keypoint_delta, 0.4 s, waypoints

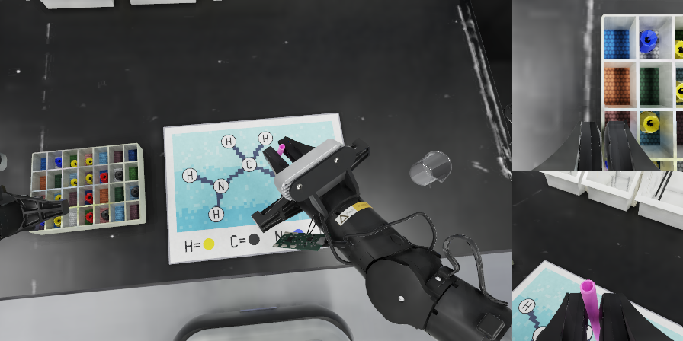R 49 461 154, -51 44 74, 80 -7 59, 6. L -326 577 105, -6 92 39, 99 1 12, 2. Camera 632, 4 96 27, 100 -4 0

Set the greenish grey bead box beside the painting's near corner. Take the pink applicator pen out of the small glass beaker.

R469486485485536448458525451 L518508456499501496508502498
